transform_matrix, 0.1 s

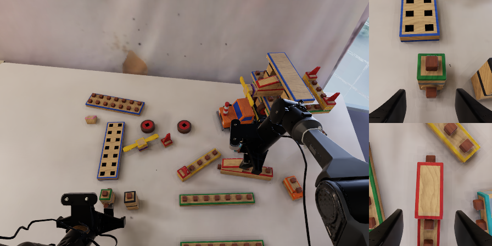R 386 -162 91, -1 26 -97, 100 -2 -2, 48. L 195 221 55, 70 9 -71, 13 -99 0, 49. Camera 2 -36 733, 60 8 -79, 13 -99 0
right matrix: 0.022 1.000 -0.014 0.386 0.966 -0.018 0.257 -0.162 0.257 -0.020 -0.966 0.091; gripper: 0.048
left matrix: 0.701 0.128 0.702 0.195 0.090 -0.992 0.090 0.221 0.708 0.000 -0.707 0.055; gripper: 0.049

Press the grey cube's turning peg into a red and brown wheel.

right matrix: 0.022 1.000 -0.015 0.386 0.967 -0.017 0.255 -0.162 0.255 -0.020 -0.967 0.091; gripper: 0.050
left matrix: 0.699 0.128 0.703 0.195 0.090 -0.992 0.091 0.221 0.709 0.000 -0.705 0.055; gripper: 0.050
